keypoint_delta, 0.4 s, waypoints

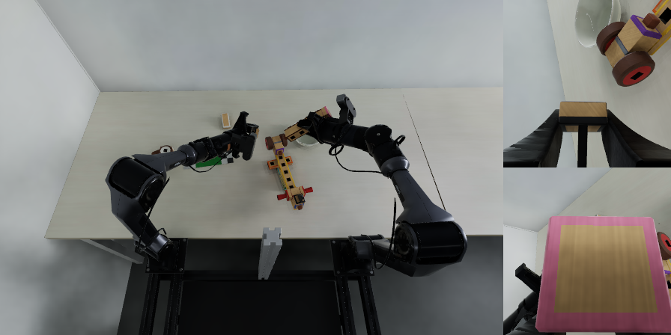R 160 647 497, -63 51 58, 60 80 -4, 31. L 2 751 557, 62 48 62, -21 86 -46, 30. Camera 934, 0 88 48, 100 0 0

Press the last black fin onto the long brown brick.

R508527495514511505459463489 L513471454551425498525479474
